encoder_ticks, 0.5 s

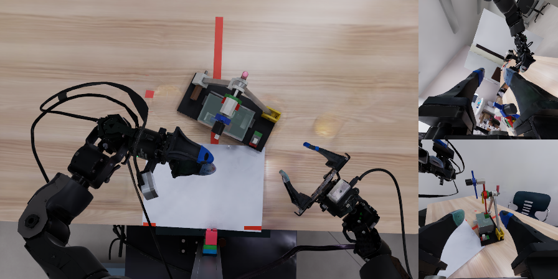R joints -4 51 -36 67 19 29 65, 260 -159 201, 62 77 14, 78 -63 0, 70. L joints -45 -44 65 77 12 -1 -80, 239 17 329, -26 -94 22, -40 -10 -91, 38. Camera 222 20 1209, 7 0 -100, 4 -100 0
2004,2632,1642,2811,2267,2380,2791,70,1537,1548,2786,2922,2189,2036,1135,38

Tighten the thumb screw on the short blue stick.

2004,2632,1642,2811,2267,2380,2791,70,1652,1553,2776,2943,2066,2036,1172,40
